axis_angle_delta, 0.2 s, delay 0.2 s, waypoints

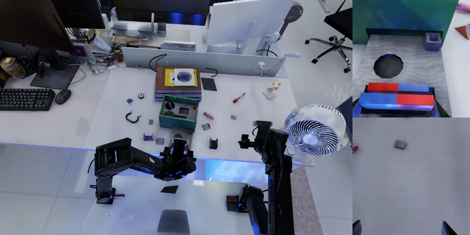R 252 -330 159, 71 0 -71, -1 -100 0, 71. L 236 -9 42, 86 -10 -51, -12 -99 0, 64. Camera -137 9 932, 52 1 -85, 5 -100 2

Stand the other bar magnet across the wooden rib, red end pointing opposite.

right position: 0.0 -0.1 -0.1; rotation: -0.09 -0.03 -1.00 0.3; gripper: 7.1
left position: -0.2 0.1 -1.4; rotation: -0.16 0.96 -0.24 0.6; gripper: 5.3
